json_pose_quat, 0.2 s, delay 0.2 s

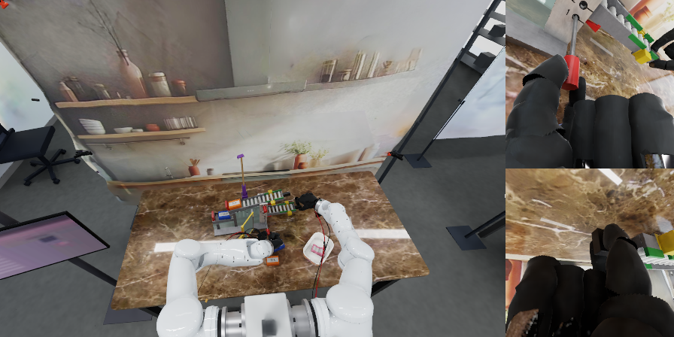R 605 -264 77, -6 71 -71, -100 -8 0, 10, tips 17 -133 202, 20 -152 185, -24 -127 100, -12 -129 91, 9 -120 82. L 460 -71 63, 85 26 -46, 7 -92 -38, 17, tips -18 129 201, -10 148 190, -28 125 101, -16 122 93, 2 118 86. Camera -85 28 1237, 66 -3 -75, -7 -100 -2
{"right": {"position": [0.605, -0.264, 0.077], "rotation": [0.260, -0.680, 0.625, 0.282], "gripper": 0.010, "thumb": [0.017, -0.133, 0.202], "index": [0.020, -0.152, 0.185], "middle": [-0.024, -0.127, 0.100], "ring": [-0.012, -0.129, 0.091], "little": [0.009, -0.120, 0.082]}, "left": {"position": [0.460, -0.071, 0.063], "rotation": [0.188, -0.852, 0.066, -0.484], "gripper": 0.017, "thumb": [-0.018, 0.129, 0.201], "index": [-0.010, 0.148, 0.190], "middle": [-0.028, 0.125, 0.101], "ring": [-0.016, 0.122, 0.093], "little": [0.002, 0.118, 0.086]}}

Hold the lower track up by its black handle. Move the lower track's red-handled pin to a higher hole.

{"right": {"position": [0.606, -0.264, 0.077], "gripper": 0.000, "thumb": [0.017, -0.134, 0.202], "index": [0.020, -0.152, 0.184]}, "left": {"position": [0.449, -0.070, 0.061], "rotation": [0.189, -0.853, 0.067, -0.481], "gripper": 0.000, "thumb": [-0.018, 0.130, 0.201]}}
